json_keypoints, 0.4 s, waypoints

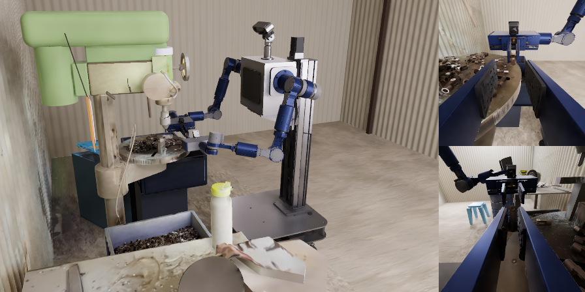R 499 -51 61, 1 99 -11, 100 -2 -2, 10. L 501 43 67, 2 -99 -10, -100 -2 1, 31. Base. Camera 1039 1834 702, -34 -88 -34, -93 36 0
{"right": {"points": [496.9, -170.4, 74.5, 483.3, -51.0, 61.1, 513.7, -51.5, 60.6]}, "left": {"points": [498.7, 162.1, 78.7, 475.6, 42.2, 67.1, 526.5, 43.2, 66.7]}, "base": [0.0, 0.0, 0.000]}

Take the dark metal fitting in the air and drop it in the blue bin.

{"right": {"points": [500.4, -171.1, 74.0, 490.2, -51.8, 61.9, 510.2, -51.7, 61.7]}, "left": {"points": [497.1, 144.6, 78.0, 473.0, 24.8, 67.3, 523.8, 25.3, 67.4]}, "base": [-0.3, 0.0, 0.000]}
